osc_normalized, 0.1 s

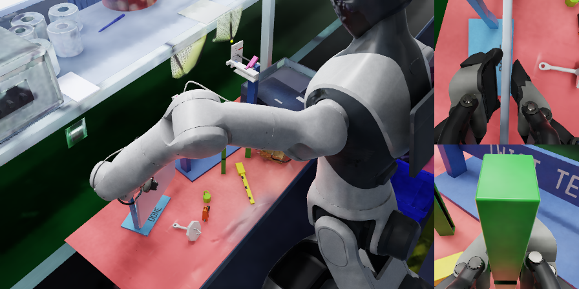R 384 17 93, 81 56 -17, 57 -82 3, 11. L 386 441 207, 30 -59 -75, -92 -39 -6, 7. Camera -311 890 1140, 49 -52 -69, -73 -69 0

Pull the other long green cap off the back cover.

[0.000, -0.001, -0.012, 0.000, 0.000, 0.000, 1.00, 0.000, 0.000, 0.000, 0.000, 0.000, 0.000, 1.00]
